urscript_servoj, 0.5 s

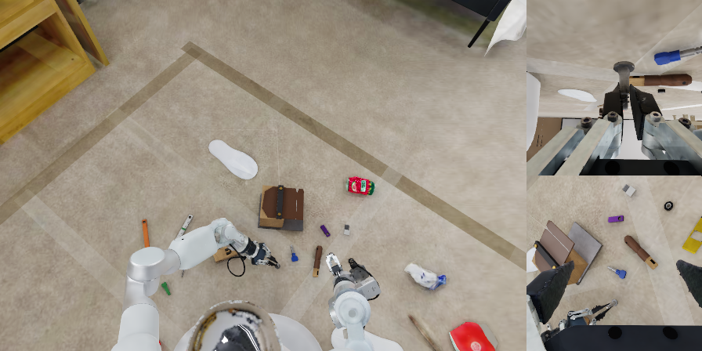R joints -95 70 42 136 96 -18 65, 321 -312 283, 56 -9 -82, -75 -48 -46, 95. L joints 9 -76 70 -47 150 17 -48, 365 -114 73, -29 -72 -63, 93 -37 0, 9. Camera 80 -30 1531, 43 -2 -90, -1 -100 2
servoj([-1.6509, 1.2232, 0.7328, 2.3773, 1.6719, -0.3182, 1.1423]) # right
rq_move(0) # right
servoj([0.1593, -1.3293, 1.2205, -0.8259, 2.6195, 0.2985, -0.8301]) # left
rq_move(230) # left

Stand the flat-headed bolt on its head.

servoj([0.1699, -1.4054, 1.2867, -0.6774, 2.6099, 0.3881, -0.8433]) # left
rq_move(255) # left
